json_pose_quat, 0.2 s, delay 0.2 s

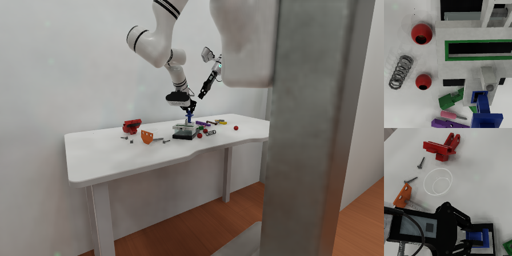R 354 -63 189, 17 52 -84, 63 -71 -31, 22. L 372 -4 116, 43 -56 -71, 80 60 1, 16. Camera -428 576 273, 78 -58 -24, -60 -80 0
{"right": {"position": [0.354, -0.063, 0.189], "rotation": [0.227, -0.910, -0.303, -0.170], "gripper": 0.022}, "left": {"position": [0.372, -0.004, 0.116], "rotation": [0.342, 0.414, 0.827, -0.168], "gripper": 0.016}}

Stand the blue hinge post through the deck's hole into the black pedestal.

{"right": {"gripper": 0.023}, "left": {"position": [0.372, -0.004, 0.115], "rotation": [0.336, 0.403, 0.832, -0.182], "gripper": 0.000}}
